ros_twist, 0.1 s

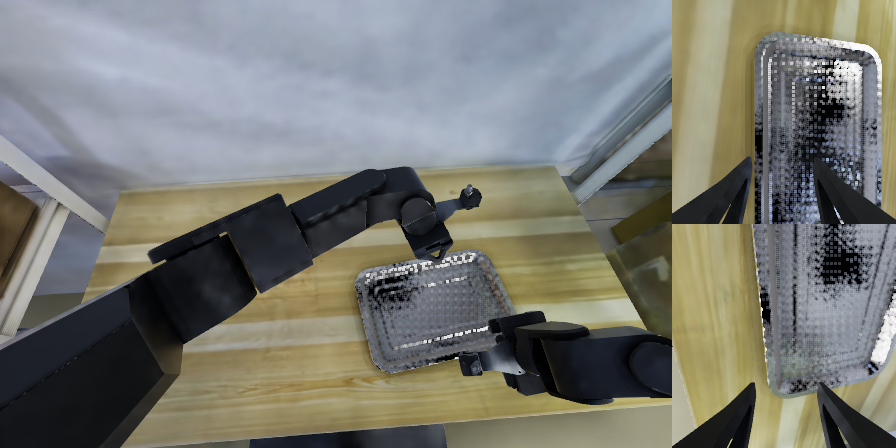R 293 -245 109, 25 1 -97, 96 16 25, 47. L 469 -161 117, -15 -46 -88, -95 -16 25, 48. Base. Camera 221 24 647, 50 1 -87, -1 -100 -1

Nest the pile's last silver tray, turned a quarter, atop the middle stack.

right_twist: {linear: {x: -0.010, y: 0.019, z: 0.007}, angular: {x: 0.02, y: 0.03, z: -0.01}}
right_gripper: {position: 0.048}
left_twist: {linear: {x: 0.002, y: 0.003, z: 0.000}, angular: {x: 0.00, y: 0.00, z: 0.00}}
left_gripper: {position: 0.048}
cmd_vel: {linear: {x: 0.000, y: 0.000}, angular: {z: 0.00}}
